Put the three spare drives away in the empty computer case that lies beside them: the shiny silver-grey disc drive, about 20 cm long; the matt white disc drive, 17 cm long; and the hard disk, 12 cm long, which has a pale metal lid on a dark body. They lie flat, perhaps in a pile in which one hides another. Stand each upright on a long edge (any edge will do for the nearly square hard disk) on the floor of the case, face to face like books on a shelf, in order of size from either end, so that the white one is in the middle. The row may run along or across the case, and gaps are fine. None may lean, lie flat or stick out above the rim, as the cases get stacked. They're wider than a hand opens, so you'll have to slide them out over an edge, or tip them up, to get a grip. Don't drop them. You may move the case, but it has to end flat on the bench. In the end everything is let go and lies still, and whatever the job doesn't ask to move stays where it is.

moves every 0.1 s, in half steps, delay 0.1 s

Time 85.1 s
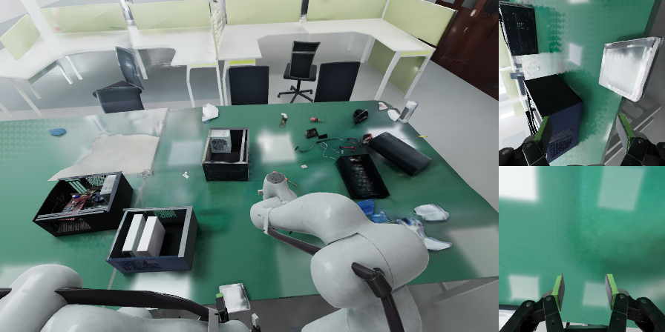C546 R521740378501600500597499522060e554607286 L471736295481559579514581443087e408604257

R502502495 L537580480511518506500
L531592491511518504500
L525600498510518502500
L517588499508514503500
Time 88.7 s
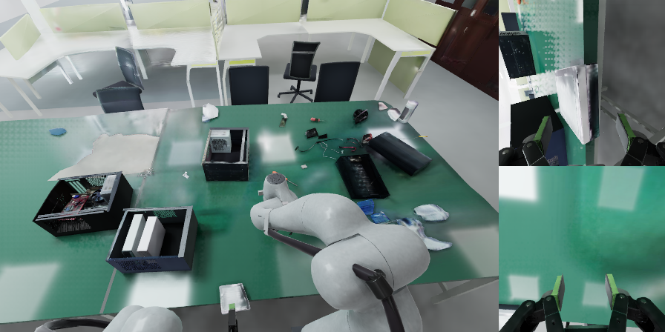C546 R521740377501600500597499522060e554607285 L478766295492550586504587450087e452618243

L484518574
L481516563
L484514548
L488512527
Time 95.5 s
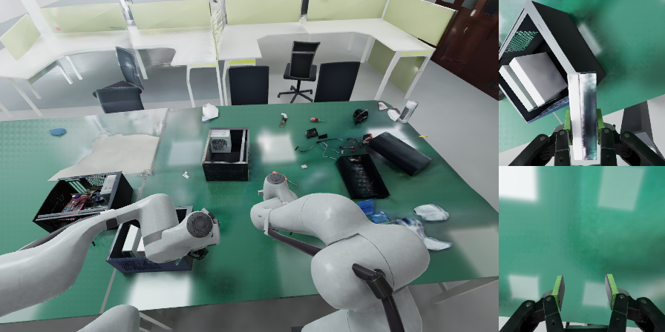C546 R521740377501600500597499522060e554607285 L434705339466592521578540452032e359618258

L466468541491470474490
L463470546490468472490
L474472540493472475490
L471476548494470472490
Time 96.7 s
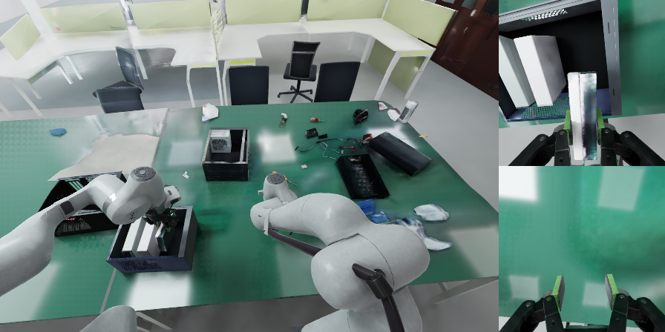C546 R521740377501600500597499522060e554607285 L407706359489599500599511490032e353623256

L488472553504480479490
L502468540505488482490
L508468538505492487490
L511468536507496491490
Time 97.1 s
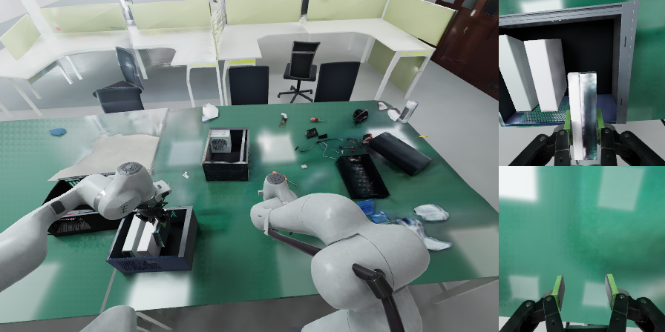C546 R521740377501600500597499522060e554607285 L401707364495600499600505498032e352624256

L511468536507496491490
L510468539505498491490
L509470540505498491490
L509470542506498493490
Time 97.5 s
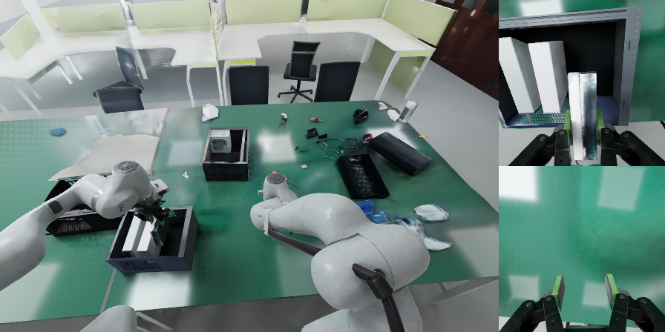C546 R521740377501600500597499522060e554607285 L399707365497600499600503499032e351625257

L511470541506498493490
L514468537506498493490
L517468534507498495490
L521466532507498495490
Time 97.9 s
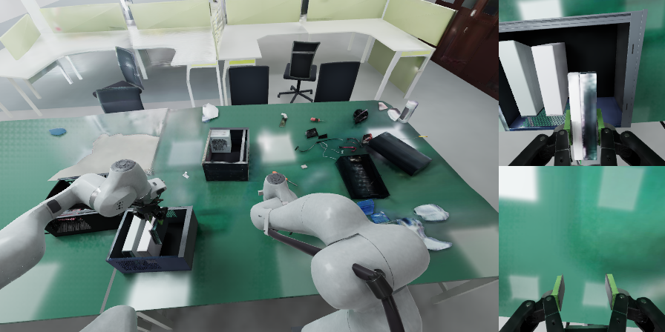C546 R521740377501600500597499522060e554607285 L397707367498600499600502499032e351625257

L522466530507498495490
L522466530507498495490
L522468530507498495490
L519470524505498496490
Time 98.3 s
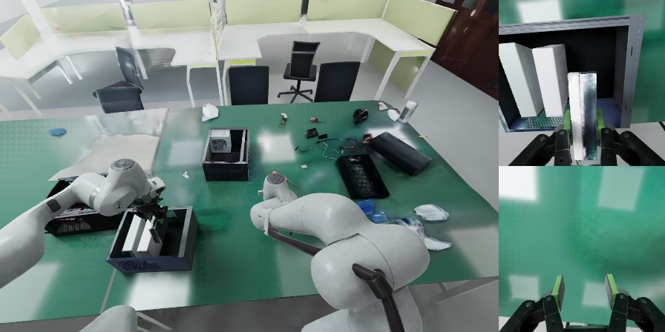C546 R521740377501600500597499522060e554607285 L398706368499600500600501499032e351625258

L513478516
L507488506
hold
L497502497
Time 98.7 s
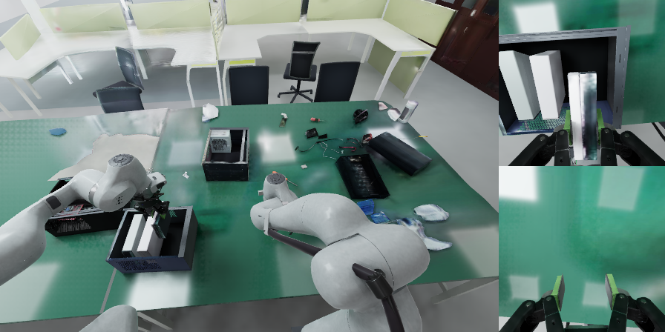C546 R521740377501600500597499522060e554607285 L401703371502600502600498500032e351625259

L497502497
L495502498
L495502498
L495500498
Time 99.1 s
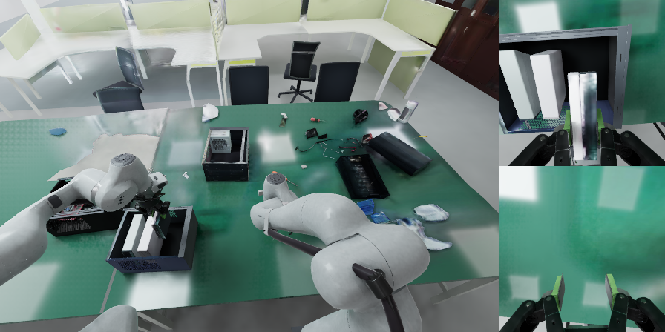C546 R521740377501600500597499522060e554607285 L401703371500600501600500500032e353624260

hold
hold
hold
L504502498
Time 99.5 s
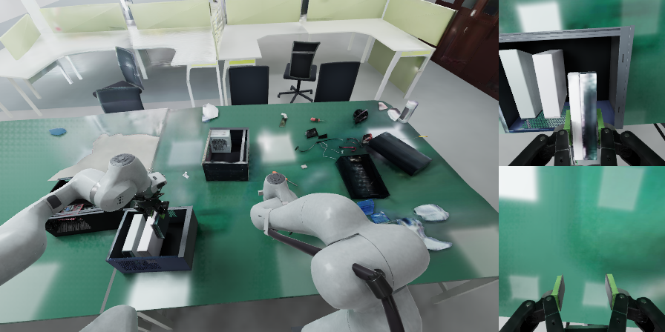C546 R521740377501600500597499522060e554607285 L400703371500600501600500501032e353623259

L504502498
L504502498
L506524498
L506544498
L505570496
L499590498
L496600500
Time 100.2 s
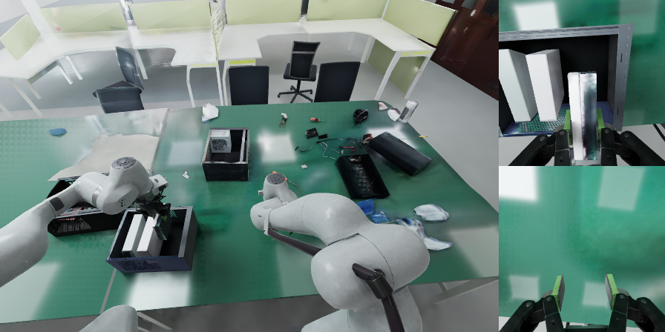C546 R521740377501600500597499522060e554607285 L401708370501600501600499500032e353624259

L494604502
L497602503
L500600504
L502600504
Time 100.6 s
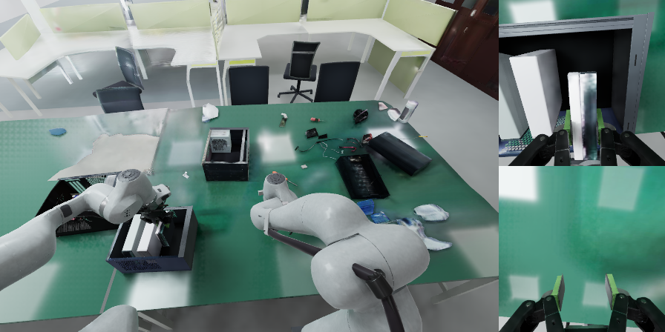C546 R521740377501600500597499522060e554607285 L400722369502600501600498499032e352625262

L503600501
L502596499
L503586497
L502566499
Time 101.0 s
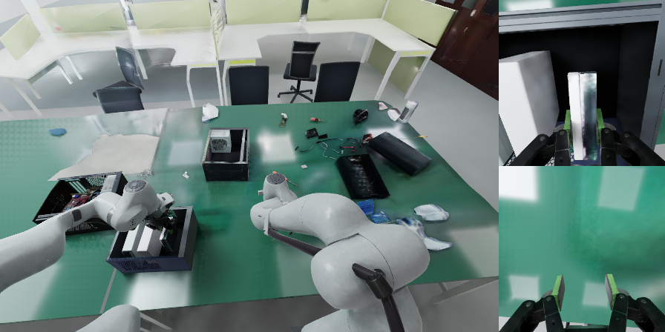C546 R521740377501600500597499522060e554607285 L400735369503600501600497499032e352626266

L502556499
L500548500502498506490
L500540500502498506490
L501538497502498506490
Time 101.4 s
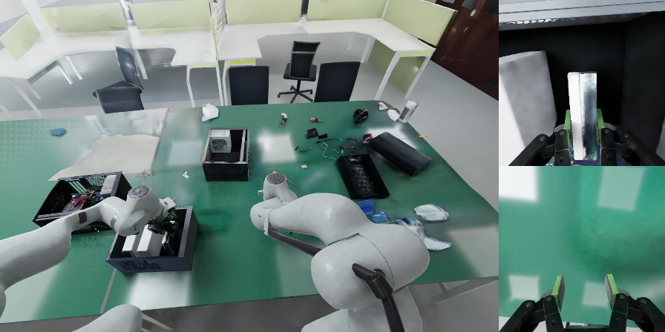C546 R521740377501600500597499522060e554607285 L400742368503600500600497499032e351627269

L503534497502498506490
L503530497502498506490
L504530498502498506490
L504530498502498506490
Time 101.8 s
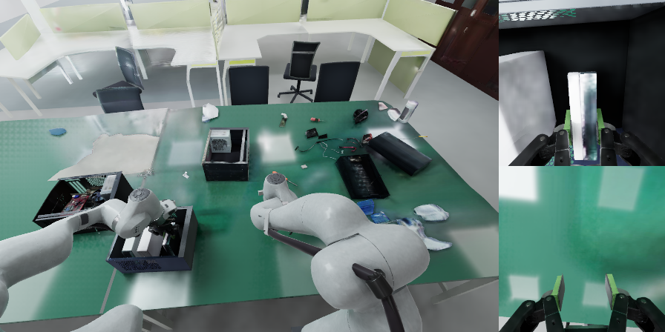C546 R521740377501600500597499522060e554607285 L400745368503600501600497499032e351628270

L503530501502498506490
L504530498
L504524498
L504520498
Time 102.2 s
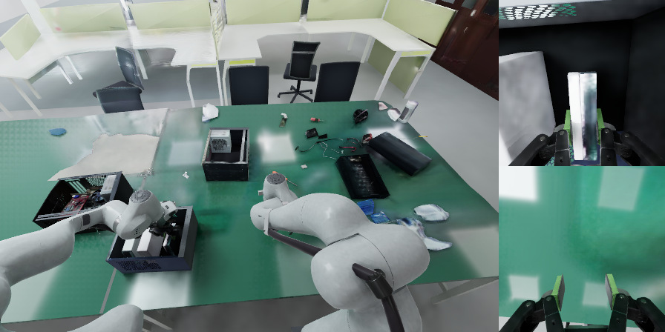C546 R521740377501600500597499522060e554607285 L400748368503600501600497499032e351628271

L504516498
L504514500
L504514498
L504514498
L504512498
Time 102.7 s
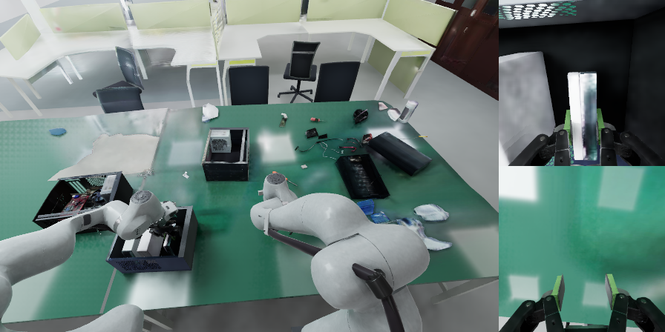C546 R521740377501600500597499522060e554607285 L400749368502600501600498499032e351628272

L504508498
L500506500
L500506500
L500506500
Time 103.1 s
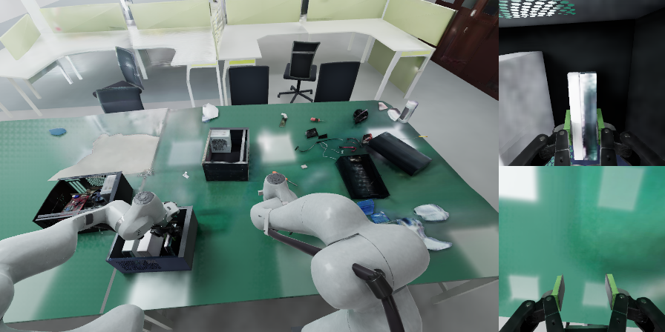C546 R521740377501600500597499522060e554607285 L401749368501600502600499500032e351628273

L500506500
L500506500
L500506500
L500506500
L500506500
L500506500
L500506500
L500506500499500498516
L500506500499500498516
L500506500499500498516
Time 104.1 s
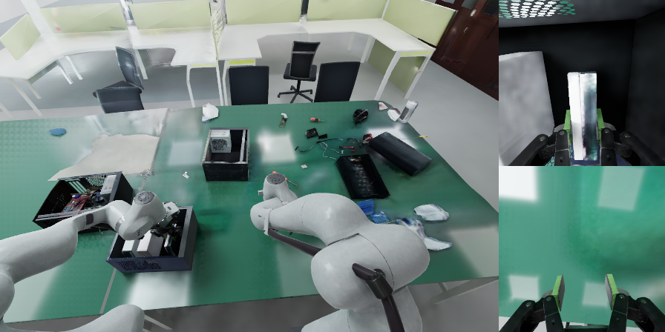C546 R521740377501600500597499522060e554607285 L401749368500600502600500500035e351628273

L499506498499500498510
L497504497
hold
hold
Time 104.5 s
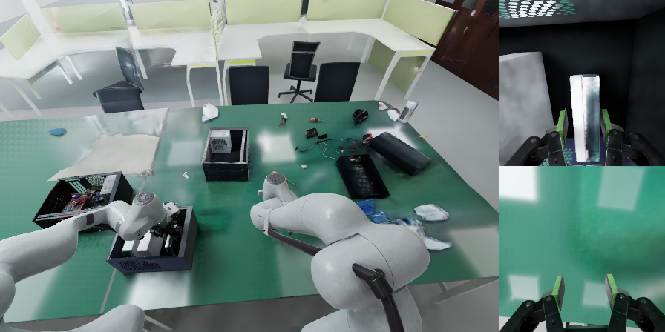C546 R521740377501600500597499522060e554607285 L401750368501600502600499500048e351628273

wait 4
L500496500
L500494500
L500488500
L500482500
L502464499
L501446497
L502418495
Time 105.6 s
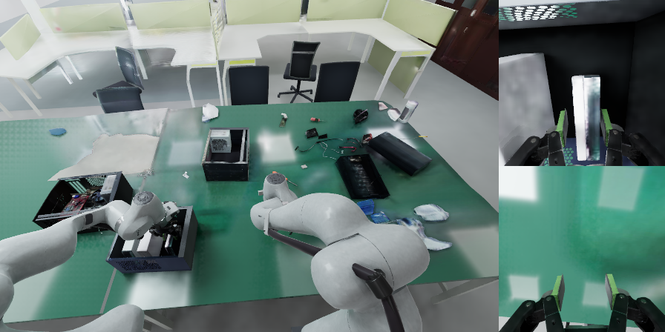C546 R521740377501600500597499522060e554607285 L400748369500600503600500500048e351628272

L503400492
L503376492
L504362489
L506352489496502495500
